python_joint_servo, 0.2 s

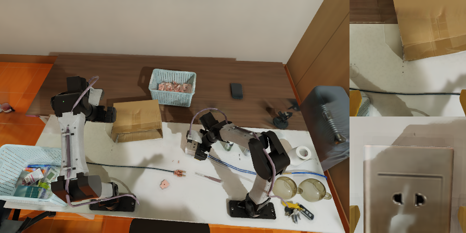R joints 32 103 62 -34 -16 -45, 283 -75 39, 6 37 -93, 98 -19 -2, 94. L joints 13 77 97 -84 7 12, 274 356 304, 45 -1 -89, -1 -100 1, 94. Camera -189 33 993, 57 2 -82, 5 -100 1
right.servo_j([0.565, 1.801, 1.089, -0.600, -0.280, -0.777])
right.gripper.move(0.094)
left.servo_j([0.223, 1.348, 1.697, -1.467, 0.117, 0.211])
left.gripper.move(0.094)

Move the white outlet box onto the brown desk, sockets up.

right.servo_j([0.572, 1.830, 1.083, -0.571, -0.260, -0.748])
